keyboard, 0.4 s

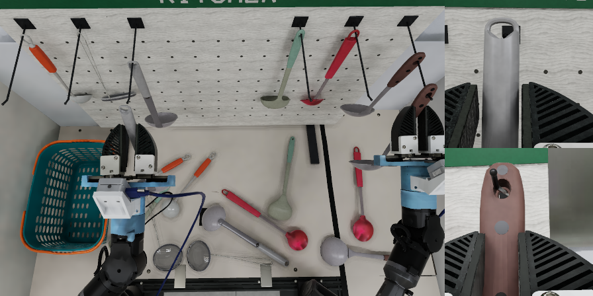R 388 512 249, -3 -32 95, 100 3 4, 18. L -166 502 203, -1 -22 98, 100 -1 0, 24. Camera 1021, 1 95 32, 100 -1 0

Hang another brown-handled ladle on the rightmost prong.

R> a1 f1 w8 q1 x18 L> x24
